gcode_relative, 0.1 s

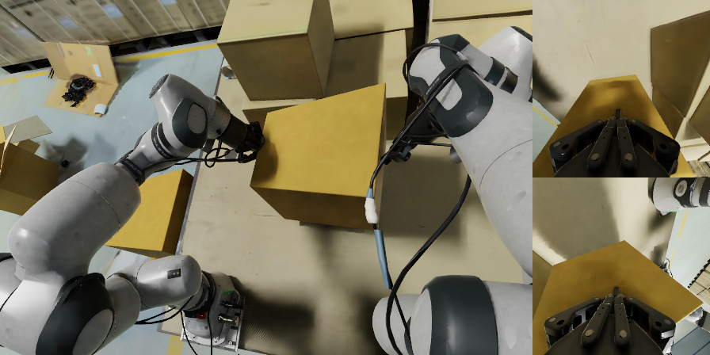R 365 -218 297, -22 59 -78, -88 22 42, 0. L 394 105 292, -1 -40 -92, 98 -19 7, 0. Camera -1 -205 1038, 37 35 -86, 13 -94 -32

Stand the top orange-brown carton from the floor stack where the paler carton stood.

T1 G91 G1 X-0.2 Y-9.1 Z-0.4 A-0.2 B-0.4 C0.1 S0.0
T2 G91 G1 X0.7 Y-11.8 Z1.2 A0.0 B0.5 C0.2 S0.0
